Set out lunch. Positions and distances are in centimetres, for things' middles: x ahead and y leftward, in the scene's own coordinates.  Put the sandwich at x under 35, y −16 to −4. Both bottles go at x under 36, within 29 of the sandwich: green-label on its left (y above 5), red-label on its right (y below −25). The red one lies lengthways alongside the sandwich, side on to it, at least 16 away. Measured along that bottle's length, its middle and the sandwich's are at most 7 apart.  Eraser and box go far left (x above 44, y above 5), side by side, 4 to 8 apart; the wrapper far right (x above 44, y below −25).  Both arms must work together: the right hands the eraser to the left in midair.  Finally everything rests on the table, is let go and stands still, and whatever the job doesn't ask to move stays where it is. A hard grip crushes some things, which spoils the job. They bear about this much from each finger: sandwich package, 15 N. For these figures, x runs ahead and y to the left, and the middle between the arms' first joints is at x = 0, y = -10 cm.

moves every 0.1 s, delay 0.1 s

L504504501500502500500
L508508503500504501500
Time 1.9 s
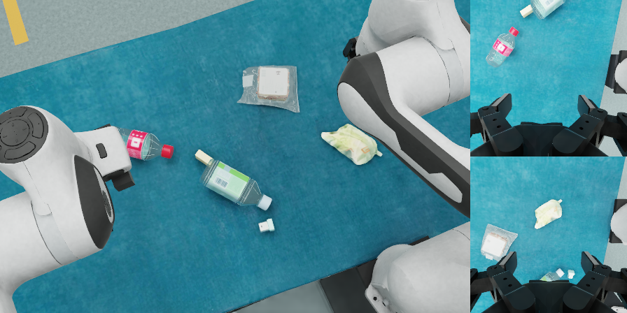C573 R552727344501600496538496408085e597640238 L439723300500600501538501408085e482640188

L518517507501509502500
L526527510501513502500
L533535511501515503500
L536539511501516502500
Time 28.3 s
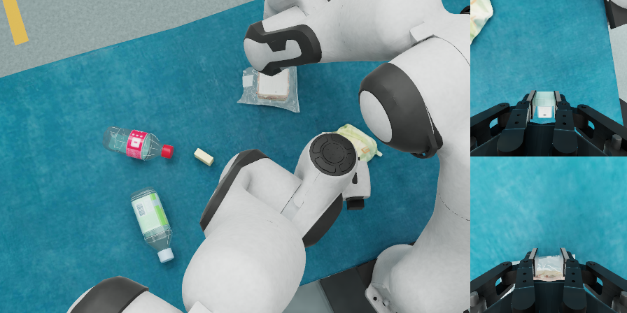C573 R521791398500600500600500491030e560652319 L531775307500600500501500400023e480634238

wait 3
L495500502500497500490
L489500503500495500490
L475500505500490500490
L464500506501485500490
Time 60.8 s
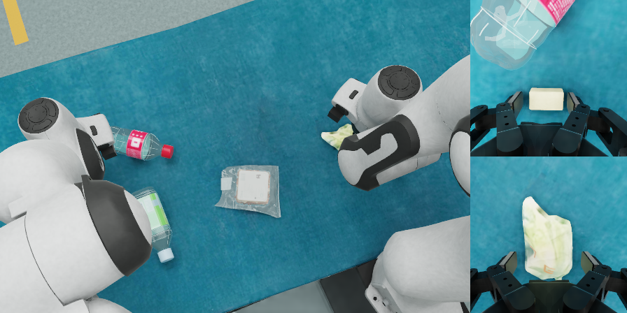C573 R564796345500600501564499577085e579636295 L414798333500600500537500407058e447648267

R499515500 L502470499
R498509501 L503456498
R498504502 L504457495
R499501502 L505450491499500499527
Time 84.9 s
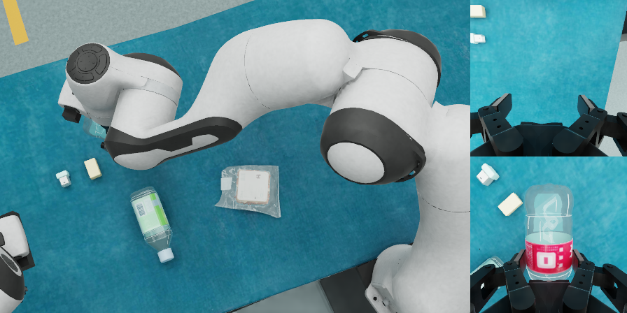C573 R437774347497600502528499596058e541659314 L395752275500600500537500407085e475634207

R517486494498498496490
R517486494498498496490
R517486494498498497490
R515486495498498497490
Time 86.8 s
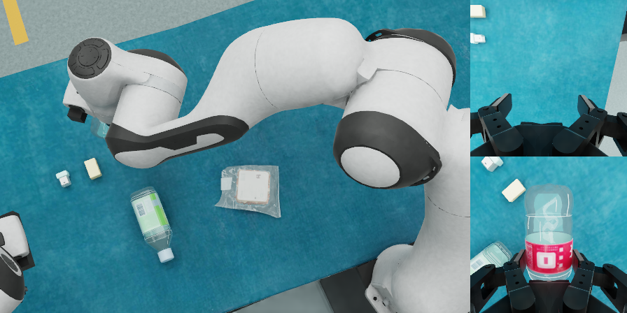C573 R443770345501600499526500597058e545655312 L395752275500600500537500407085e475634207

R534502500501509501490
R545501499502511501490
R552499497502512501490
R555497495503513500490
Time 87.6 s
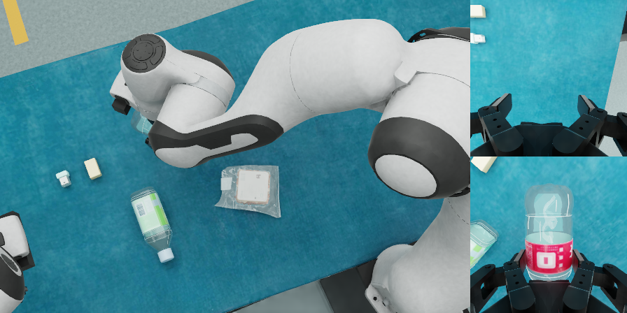C573 R464772345501600497543502590058e555646306 L395752275500600500537500407085e475634207

R555496495504514501490
R555497495504513500490
R555496495504513500490
R554496495504513500490
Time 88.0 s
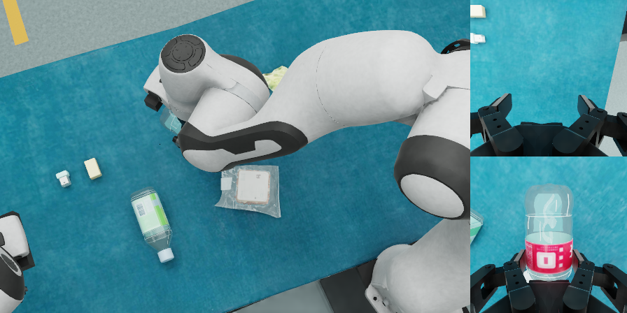C573 R478773345501600497553502585058e561641299 L395752275500600500537500407085e475634207

R554496495504513500490
R554496496504512500490
R554496496504512501490
R554497497504511501490
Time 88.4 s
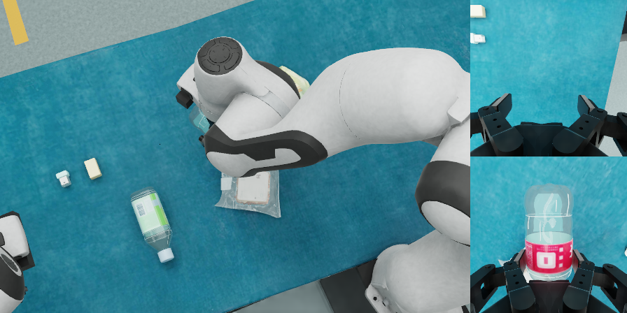C573 R492773344501600497564502577058e565637291 L395752275500600500537500407085e475634207

R555497499504511500490
R555497499504511500490
R554496500504511500490
R553496499504510500490
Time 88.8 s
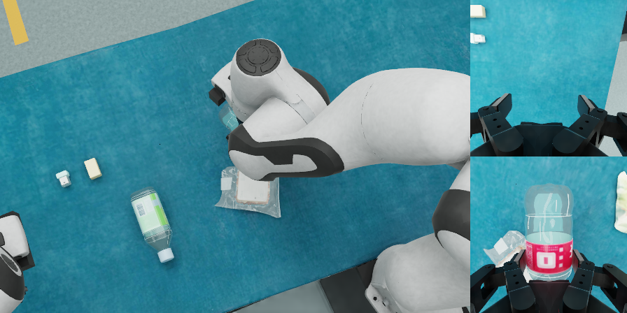C573 R507773343501600496573502568058e569634283 L395752275500600500537500407085e475634207

R553496499504510500490
R553497499504510500490
R553497499504511500490
R553498500504511500490
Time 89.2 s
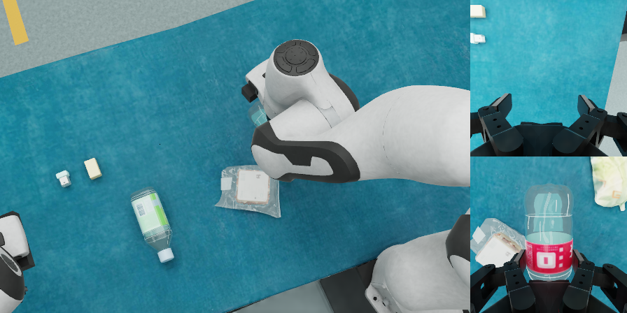C573 R521774343501600496580502559058e572633275 L395752275500600500537500407085e475634207

R552498499504511500490
R551501499504510500490
R550504499504510501490
R547512499504510501490
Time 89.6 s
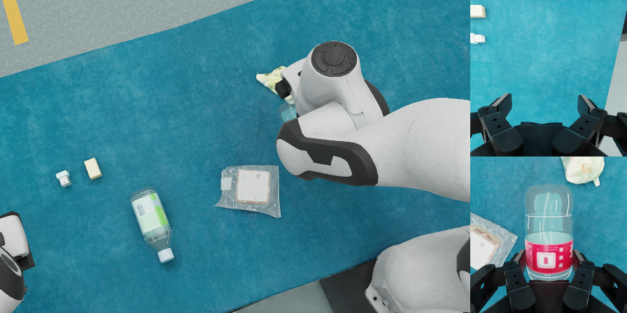C573 R535775342501600496587501549058e575632270 L395752275500600500537500407085e475634207

R543520499504510500490
R530516498503507500490
R520521498502505500490
R512524500502504500490
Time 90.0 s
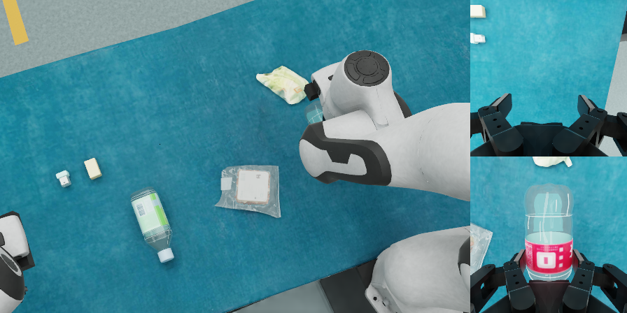C573 R547779342500600498591500541058e576632270 L395752275500600500537500407085e475634207

R509527501501504500490
R507524501
R503522500
R500520500
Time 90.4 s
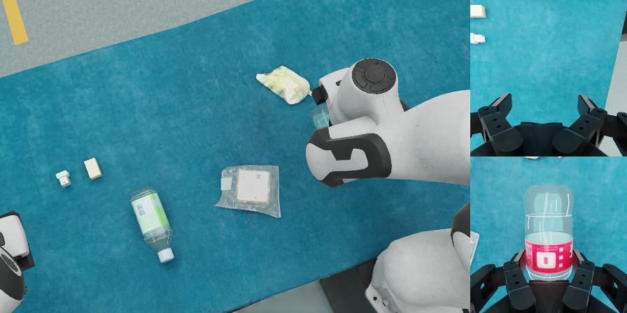C573 R550785342500600499593500538058e575632276 L395752275500600500537500407085e475634207

R498517501
R497516501
R497513501
R497512501
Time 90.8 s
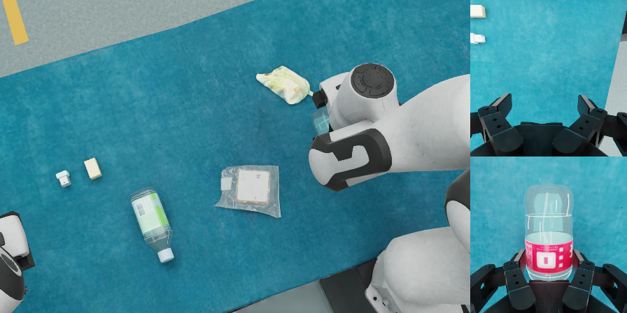C573 R551789341500600499593500538058e575633283 L395752275500600500537500407085e475634207

R496512502
R496512502
R495510502
R495508502
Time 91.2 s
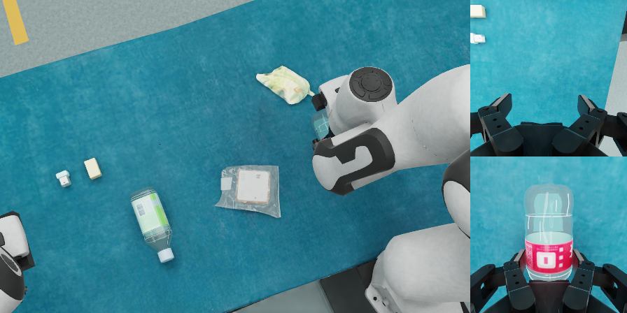C573 R551791341501600499593499538058e575634287 L395752275500600500537500407085e475634207

R495505503
R496504503
R496504503
R496504503
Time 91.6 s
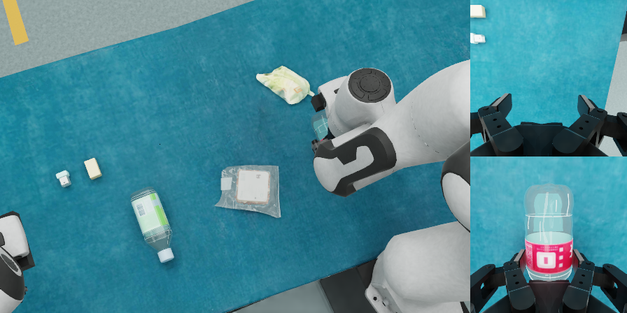C573 R551792341501600499593499538058e575634288 L395752275500600500537500407085e475634207

R497504502
R497504501
R498504500
R498504500
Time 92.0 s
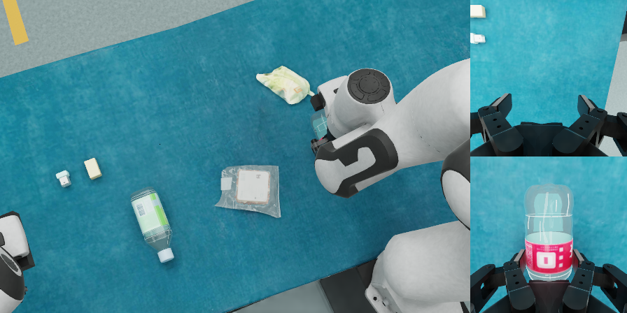C573 R551792342501600500593499537058e575634289 L395752275500600500537500407085e475634207

R498504500
R498504500
R498503500
R498503500
R498503500
R498503500
R498503500
R498503500500500501527
R498503500500500501527
R498504500500500501527
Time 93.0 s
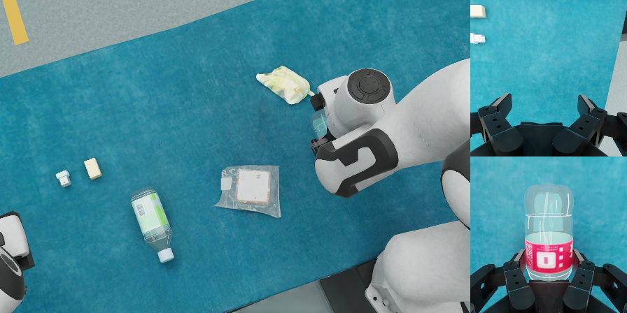C573 R551792342501600500593499537062e575634289 L395752275500600500537500407085e475634207

R499503500500500500519
R500501500500500500510
hold
R501498501
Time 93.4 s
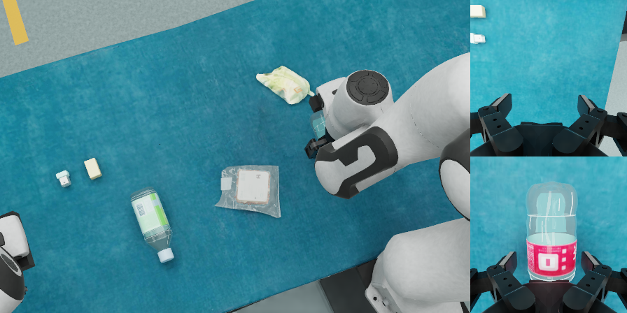C573 R550794342500600500593500537085e575635292 L395752275500600500537500407085e475634207

R502498501
R502498501
R501498500
R501498500
R501498500
R501498500
R501492500
R501487500
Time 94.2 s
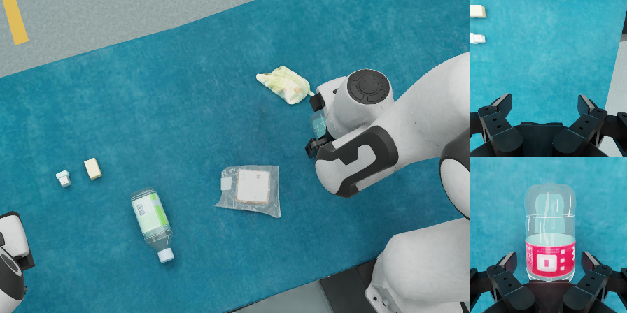C573 R550793342500600500593500537085e575635291 L395752275500600500537500407085e475634207

R500470499
R500456496
R499444494
R498437493
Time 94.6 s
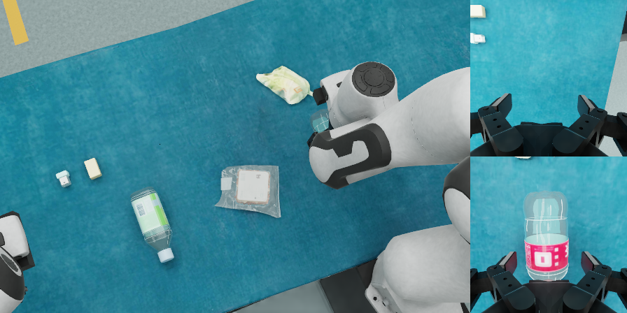C573 R551787344499600500594501535085e575633282 L395752275500600500537500407085e475634207

R499446493
R500457492
R500474491
R500488490
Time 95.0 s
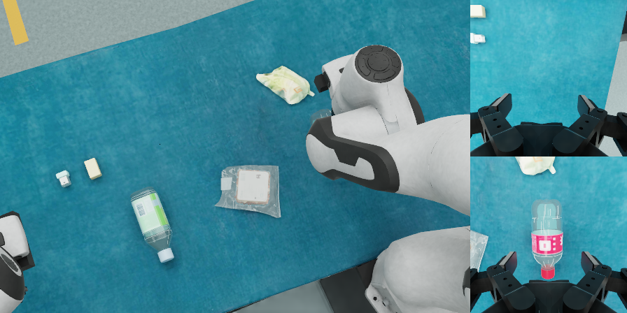C573 R550772345501600502593498536085e577633261 L395752275500600500537500407085e475634207

R500497489497499501500
R499501488496499501500
R499501488496499501500
R498501489497499501500
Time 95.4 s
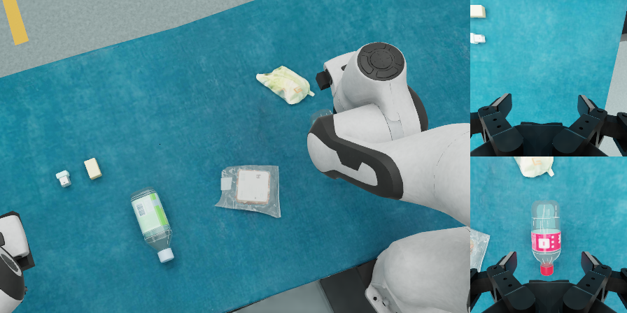C573 R551770344501600502593498536085e577633257 L395752275500600500537500407085e475634207

R498500492
R499499495
R500499497
hold
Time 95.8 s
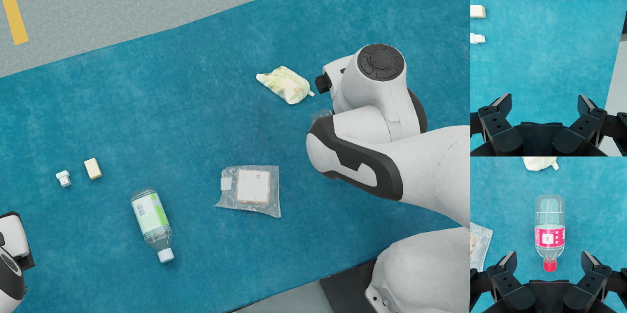C573 R550771342500600500593500537085e578633257 L395752275500600500537500407085e475634207

hold
hold
hold
hold
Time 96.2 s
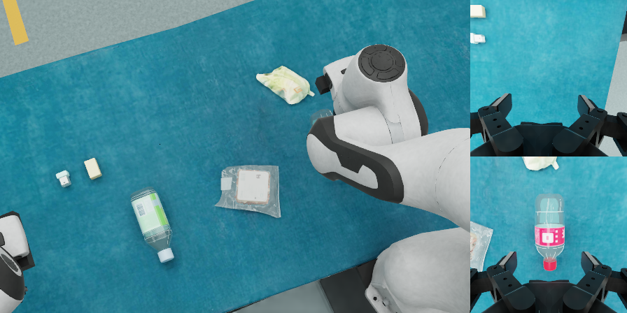C573 R550770342500600500593500537085e578633256 L395752275500600500537500407085e475634207

hold
hold
hold
hold
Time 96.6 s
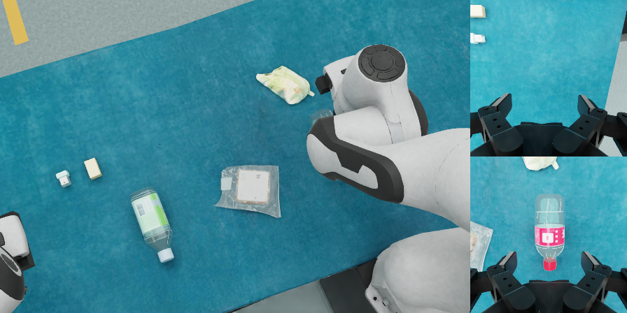C573 R550770342500600500593500537085e578633256 L395752275500600500537500407085e475634207

hold
hold
hold
hold
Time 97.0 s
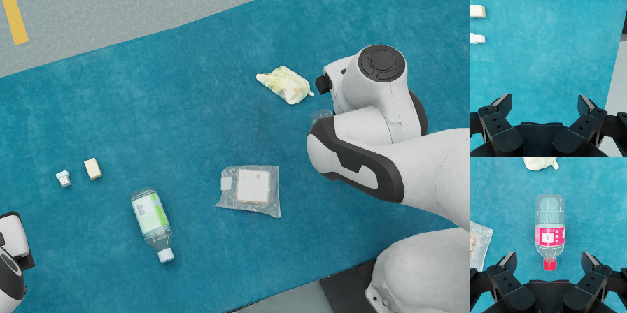C573 R550770342500600500593500537085e578633256 L395752275500600500537500407085e475634207

hold
hold
hold
hold
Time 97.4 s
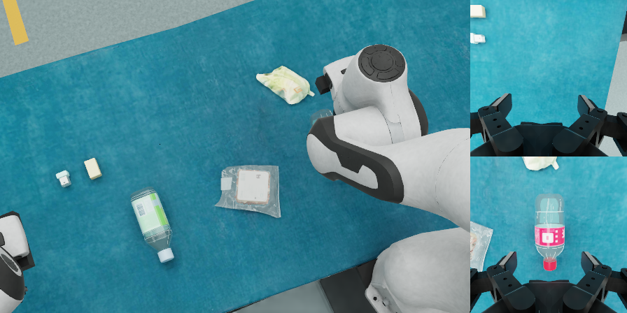C573 R550770342500600500593500537085e578633256 L395752275500600500537500407085e475634207

done
